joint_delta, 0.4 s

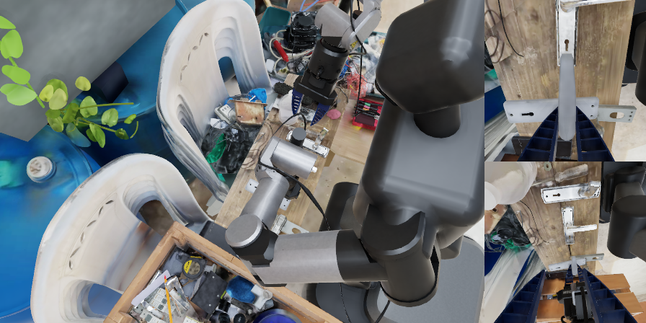R joints -48 -92 72 -134 101 -37 -114, 236 -176 213, 6 41 -91, -98 22 3, 51. L joints -63 28 -86 -103 53 77 92, 241 22 85, 2 0 -100, -99 10 -2, 19. Camera 196 433 1295, 14 -36 -92, -94 -35 0

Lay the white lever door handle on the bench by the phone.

R500500500500500500500501 L506489491519494487512481
